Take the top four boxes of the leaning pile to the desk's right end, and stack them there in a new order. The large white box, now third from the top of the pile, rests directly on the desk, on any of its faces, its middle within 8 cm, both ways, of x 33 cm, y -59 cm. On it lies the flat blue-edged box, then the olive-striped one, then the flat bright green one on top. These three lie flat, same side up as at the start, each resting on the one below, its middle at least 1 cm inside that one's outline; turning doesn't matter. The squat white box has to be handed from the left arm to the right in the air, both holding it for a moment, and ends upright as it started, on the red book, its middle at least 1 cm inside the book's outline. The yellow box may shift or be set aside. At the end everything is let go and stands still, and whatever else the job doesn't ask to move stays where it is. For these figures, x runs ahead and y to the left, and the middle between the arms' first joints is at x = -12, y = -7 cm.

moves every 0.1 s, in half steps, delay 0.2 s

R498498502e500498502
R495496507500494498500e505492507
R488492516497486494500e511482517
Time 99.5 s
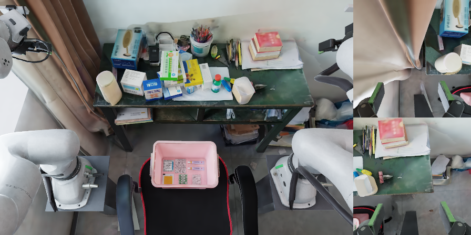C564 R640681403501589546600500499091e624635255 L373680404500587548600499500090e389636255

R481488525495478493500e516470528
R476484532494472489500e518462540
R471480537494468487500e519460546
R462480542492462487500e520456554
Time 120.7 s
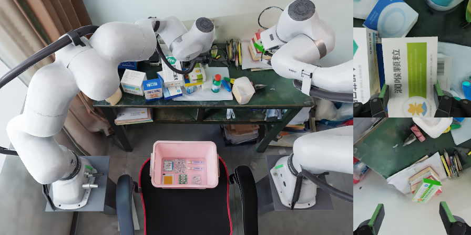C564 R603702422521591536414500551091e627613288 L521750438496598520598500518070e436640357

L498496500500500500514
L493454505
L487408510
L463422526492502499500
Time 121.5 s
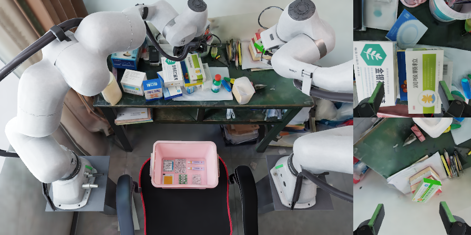C564 R603702422521591536414500551091e627613288 L512737445496599515599501517090e430635357

L458494528490504499500
L444500545488504498500
L462500532492502497500
L477500520494502499500
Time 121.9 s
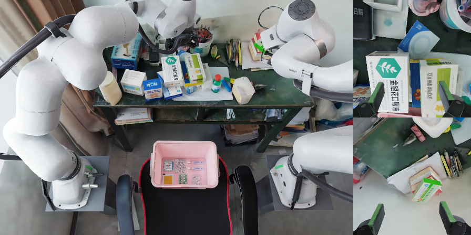C564 R603702422521591536414500551091e627613288 L503737451498600509599501515090e427636361

L478500517494504499500
L473500522494502499500
L479500521496502499500
L490500512
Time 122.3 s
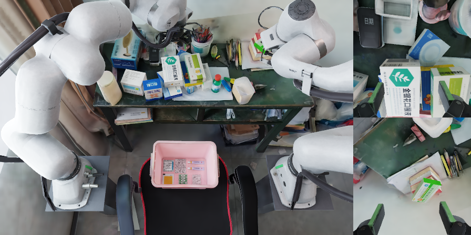C564 R603702422521591536414500551091e627613288 L496737456499600504599501513090e424636364

L491500509496500499500
L487500510
L490500512
L493500509498502498500
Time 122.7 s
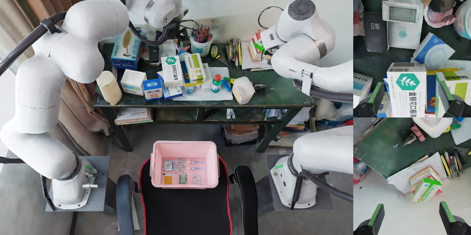C564 R603702422521591536414500551091e627613288 L492736459499600501599500513090e423637366

L491500509
L491500509
hold
L506500497
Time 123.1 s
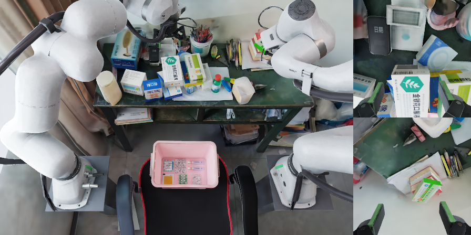C564 R603702422521591536414500551091e627613288 L490736461500600500599500512090e422638367

L502500500
hold
hold
R496502501500500498500e499498504
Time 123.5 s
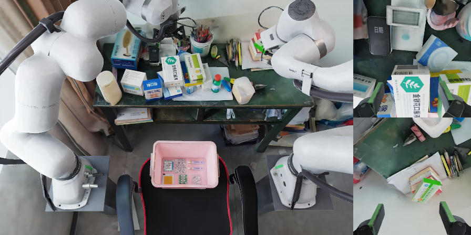C564 R603702422521591536414500551091e627613289 L491736461500600500599500512090e422638367

R484506502495494493500e499494518
R468512505490486485500e498488541
R451514513485480480500e495482565
R440516517484474474500e490480582
R428520517481468466500e480482596
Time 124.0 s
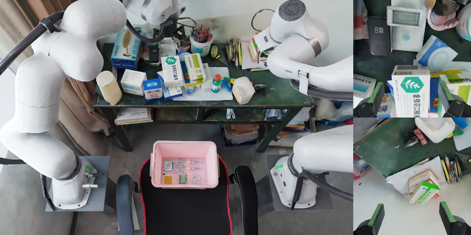C564 R597704422527591533410511542091e626611296 L491736461500600500599500512090e422638367

R417524516480466460500e467488606
R406526520481464456500e450496614
R394526522485460454500e432508613
R384528519491458451500e415520607
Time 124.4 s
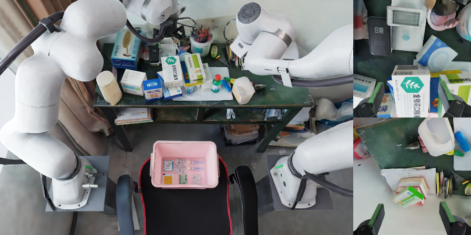C564 R583709424541586530409537518091e621609313 L491736461500600500599500512090e422638367

R372530513494458448500e399534598
R363532506498460446500e383550588
R354534497504462447500e371564569
R348534486509462448500e367576546
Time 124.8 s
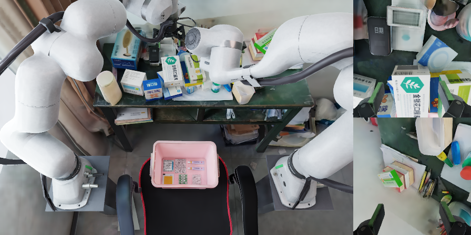C564 R554716426561566544433573485091e600616334 L491736461500600500599500512090e422638367

R348538470513462452500e370586523
R352538455518466457500e375594504
R360538442519470461500e387598486
R373538434519472465500e399600474
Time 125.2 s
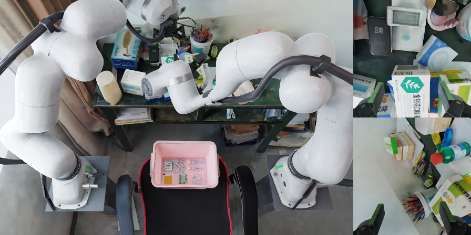C564 R526723420564540565465591478091e577630341 L491736461500600500599500512090e422638367

R388536427522476471500e414598464
R408534424521478475500e431590459
R425530430517484479500e446580461
R443524442514488486500e461566469
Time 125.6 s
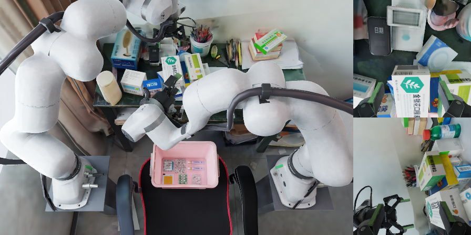C564 R498731403553510584494599492091e556651333 L491736461500600500599500512090e422638367

R461520457511492490500e474550477
R480514477505496493500e486528488
R495506495e496510499
R501502504
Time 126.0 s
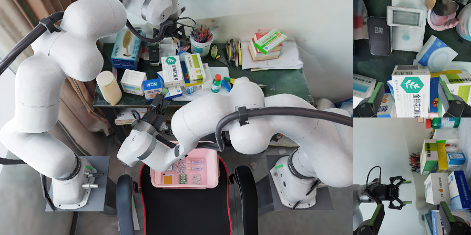C564 R489735392547498588502600501091e549662327 L491736461500600500599500512090e422638367

R501504504
R502506502
R502506502
R502506502
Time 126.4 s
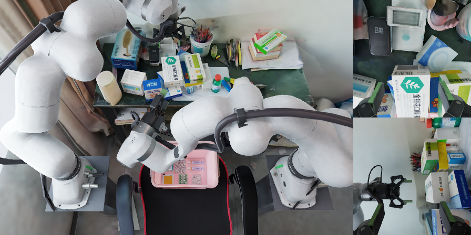C564 R489734393547498588503600501091e549663327 L491736461500600500599500512090e422638367

R500504500
hold
hold
hold
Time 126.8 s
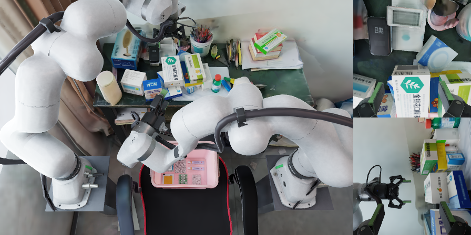C564 R489735393547499588503600500091e548664328 L491736461500600500599500512090e422638368

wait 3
R503530508500500500488 L500514500500500500475
R504558514500500500488 L500526500500500500475
R503578520500500502491 L500534502500500500478
R498544514 L500520502500500500489
R501532518500500500492 L500524500500500500477
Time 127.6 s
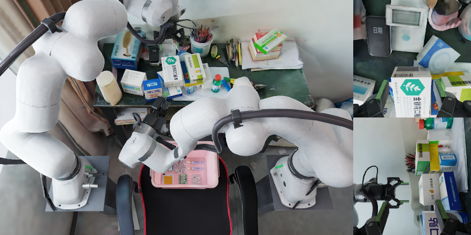C564 R490746395548499588503600500079e547668328 L491741461500600500599500512066e422639368

R505534523500500500492 L500530500500500500478
R510548529500498500494 L500540502502500500478
R505528518 L500520502502500500485
R504502514 L500514500502500500490
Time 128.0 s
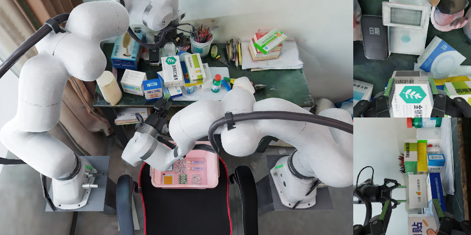C564 R491754400548499588503600500071e546673330 L491747461500600499599500512048e423641370

R509492519 L500516500500500500495
R514500526 L500526500
R509502521 L500518502
R501498506 L500510502
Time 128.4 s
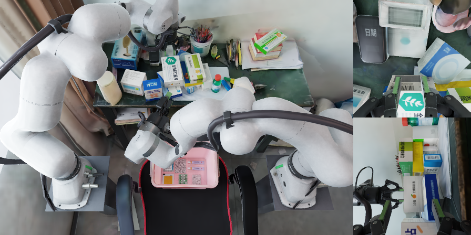C564 R493754403548499588503600500071e546674332 L491751461500600499599501512038e423643370

R499498496 L500510500
R500498498 L500516500
L500518500
L500514500
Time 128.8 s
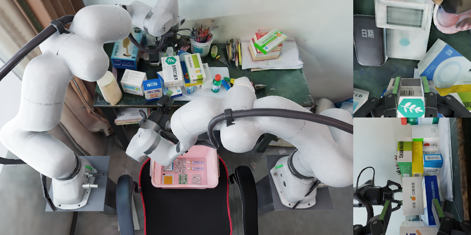C564 R493754404547499588503600500071e546674333 L491753461500600499599500512038e424644371

L498510500
L500506502
hold
hold
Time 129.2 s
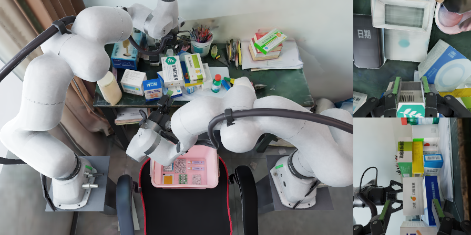C564 R493754404547499588503600500071e547673333 L491755461500600499599500512038e424645372

hold
L500500484
L502500469
L502498457
L500498458
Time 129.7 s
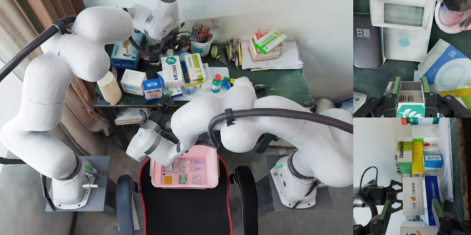C564 R493754404547499588503600500071e547673333 L491756459500600499599500512038e424644371

L500500460
L500500460
L502500459
L502500459
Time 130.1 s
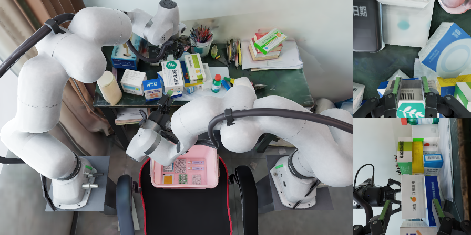C564 R493754404547499588503600500071e547673333 L491756450500600500599500512038e423638366

L501500464
L499500468
L500500474
L500500484
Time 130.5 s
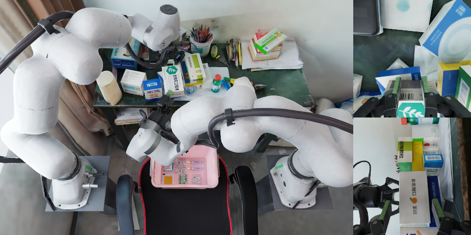C564 R493754404547499588503600500071e547673333 L492755443500600500599500512038e423635363

L500500488
L500500486
L499500482
L499500482
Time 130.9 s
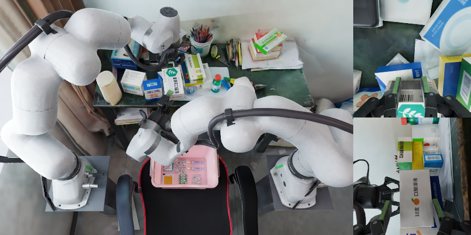C564 R493754404547499588503600500071e547673333 L492756441500600500599500512038e422634362

L500498484
L500500488
L501500492
hold
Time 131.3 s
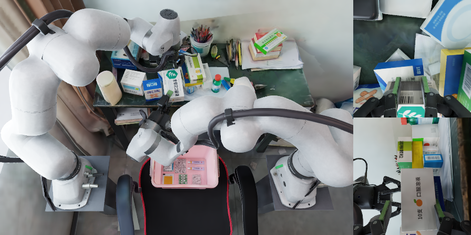C564 R493754404547499588503600500071e547673333 L492756438500600500599500512038e422632361

hold
hold
R500500500500502500460 L500498498
R500502500500502500460 L500496498
R500502500500500500460 L500496500
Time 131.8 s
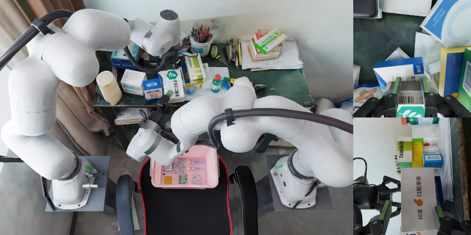C564 R493754404547499588503600500068e547673333 L492756437500600500599500512038e422632360

R500500500500500500460
R500498500500500500460 L498470502
R500496498500500500460 L499440506
R500496498500500500460 L499418508
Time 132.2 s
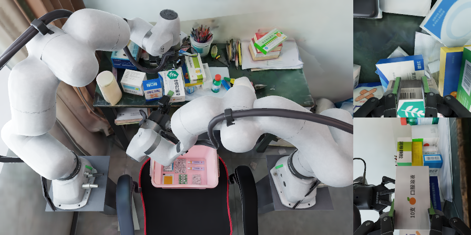C564 R493754404547499588503600500050e547674333 L492755437500600500599500512038e422631360

L499448504
L494460503498496500500
L490450503500492498500
R502498498 L484424504500490500500
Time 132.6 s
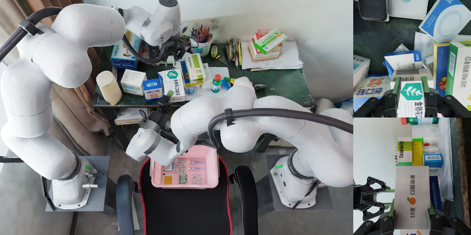C564 R493754404547499588502600500049e547673333 L492742439500600500599500513038e419627356

R502478488 L467450493498478500505
R503458477 L456492486498466500505
R503444477 L449514485500464500511
R504446485 L451508483502464498507
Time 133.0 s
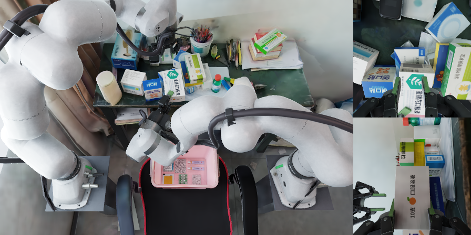C564 R493750402547499588503600500049e547670332 L486732438499600499595501530043e414622351

R505452493 L451502481500462498512
R503452492 L449508483500462500507
R502450488 L451508485500464500512
R503448490 L453506485502464500507
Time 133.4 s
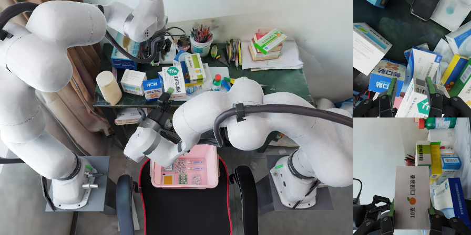C564 R494739399547499588503600500049e550661331 L475733434500600499583501556057e409618346

R503450490 L449506483502462500512
R501450490 L449508483500462500506
R501472494 L451508485500464500511
R502492498 L451506485500464498506
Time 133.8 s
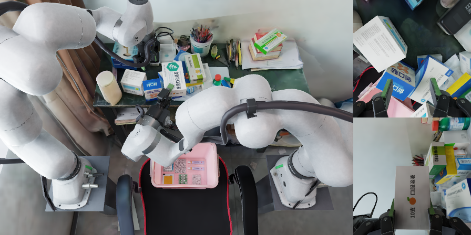C564 R494729397547499588502600500049e552655330 L465734431499600500566500575068e406616342

R500506502 L473502492502478498506
R498504502 L477502493502482500507
L477506493500478500507
L466506491500478500505
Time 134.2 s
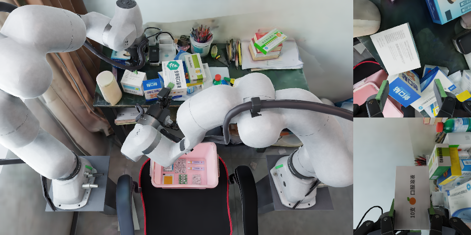C564 R494727396547499588503600500049e553653329 L457736429500600500547500588078e401613338

L481500495500488500500
L489500496500490500507
L488502498500488500507
L481502497500488500505
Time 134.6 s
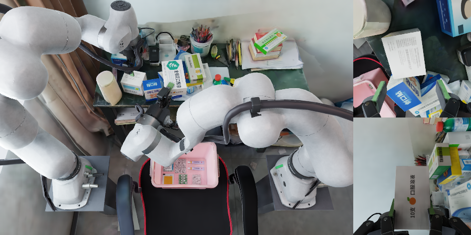C564 R494727397547499588503600500049e553653329 L452736427500600500537500593084e400613337

L485500496502490500500
L489500496500490500500
L488502498500490500500
L486502498500492500500
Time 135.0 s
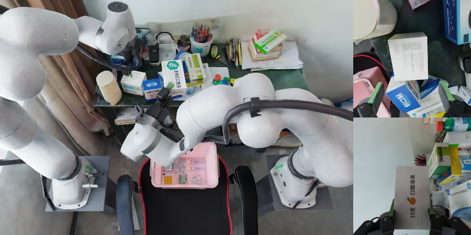C564 R494727397547499588503600500049e553653329 L449737426500600500529500596090e399612336

L492500499
hold
hold
hold
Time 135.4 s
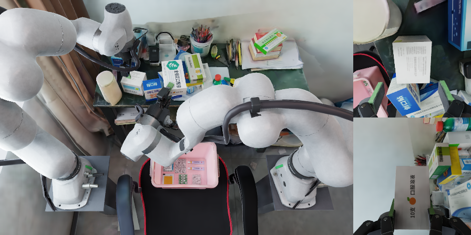C564 R494727397547499588503600500049e553653330 L447737425500600500524500597089e398612335

hold
R505496509e503496504
R522484537501504506490e512482510
R550468578502510512490e527460520
R583452615501514518490e547436530
R617444637501518522490e563422533
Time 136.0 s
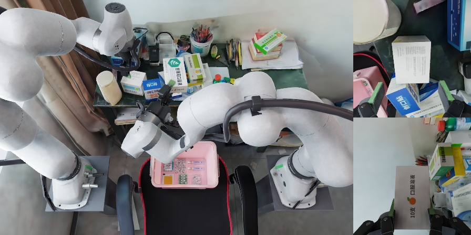C564 R497725402549499587500600501049e555651331 L447737426500600500524500597089e398612335

R655440647502524528490e582412533
R695440647501530534490e597408528
R734444638500534542490e618404519
R769456610501540548490e636404504
